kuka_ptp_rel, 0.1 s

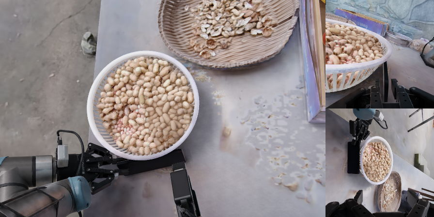R joints 111 -148 145 -134 -94 94, 235 1 317, 72 20 -67, 65 17 75, 88. L joints 106 -72 150 -148 -154 -87, 286 183 54, 11 -90 -41, -92 -25 31, 27. Camera 197 -59 1021, 24 14 -96, 3 -99 -14

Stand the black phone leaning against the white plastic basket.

L: PTP_REL {A1 1.52, A2 -2.09, A3 -1.52, A4 6.20, A5 0.67, A6 2.93}
L: GRIP(26.5)
